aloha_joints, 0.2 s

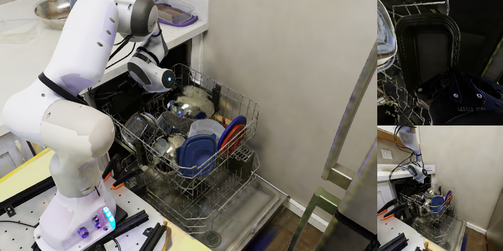R joints 17 51 11 -105 103 138 -78, 533 424 -153, 11 85 -51, -17 52 84, 4. Camera -229 -538 711, 57 45 -68, 62 -79 -1
[0.292, 0.890, 0.193, -1.826, 1.794, 2.402, -1.360, 0.04]

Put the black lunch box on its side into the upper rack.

[0.293, 0.893, 0.190, -1.829, 1.793, 2.404, -1.368, 0.00]
